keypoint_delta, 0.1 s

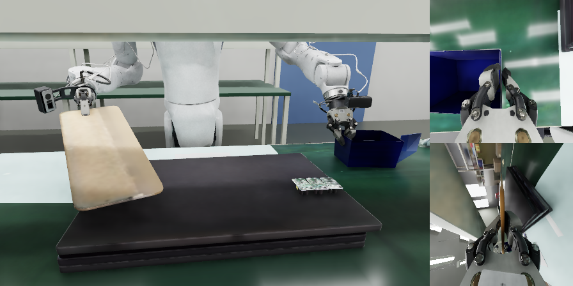R -347 169 742, 37 25 -90, -10 97 22, 5. L 413 281 852, 3 79 -61, -100 3 0, 3. Camera 353, 0 31 95, 100 0 0

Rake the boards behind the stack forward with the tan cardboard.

R473484481492512500492502499 L499504500504500500495500500
